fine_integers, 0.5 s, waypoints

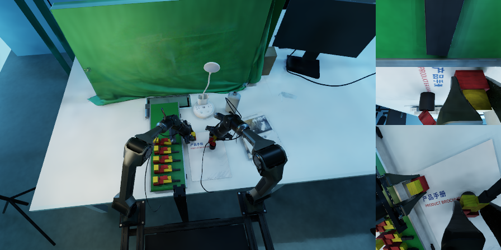R 326 -153 89, 16 24 -96, -34 -90 -28, 35. L 374 -37 25, 1 -50 -86, 100 2 0, 38. Camera -173 15 1040, 53 -3 -85, -8 -100 -2
32560,-15263,8897,-28171,5269,-1659,3536,37418,-3740,2547,18988,19465,-5164,3771

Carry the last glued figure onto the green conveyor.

34434,-13717,8614,-24721,11820,2094,37,37415,-3745,2566,19007,19471,-5160,0
